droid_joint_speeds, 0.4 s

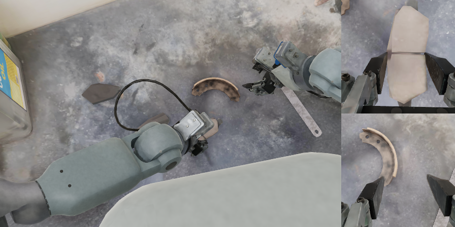R joints -46 34 -24 88 35 -28 -18, 420 -249 105, 34 35 -88, 72 -69 0, 57. L joints 34 -66 55 -87 -45 42 -14, 306 -90 55, 20 -38 -90, -88 -47 0, 47. Camera 86 32 1212, 24 -5 -97, -20 -98 0

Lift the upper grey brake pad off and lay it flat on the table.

[0.00, 0.00, 0.00, 0.00, 0.00, 0.00, 0.00, 0.43, 0.14, -0.26, 0.06, 0.12, -0.27, -0.10, -0.53, 0.99]
